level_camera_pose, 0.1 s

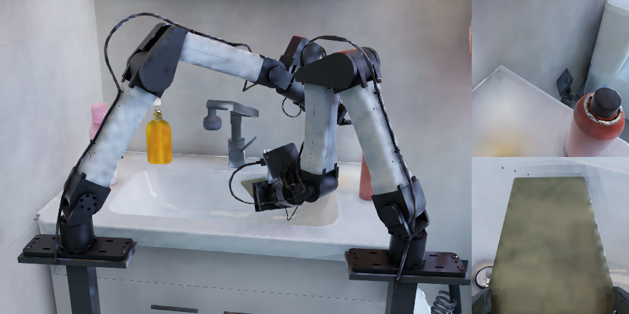R 81 527 1156, -22 44 87, 97 -3 26, 65. L 251 326 1172, 77 49 41, 47 0 -88, 92. Camera 659, 0 35 94, 100 0 0
R520632539478544587597497526065 L563581543577549541547500412092

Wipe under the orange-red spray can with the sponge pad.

R506635544444542571578499562025 L547568553571550548556500417092
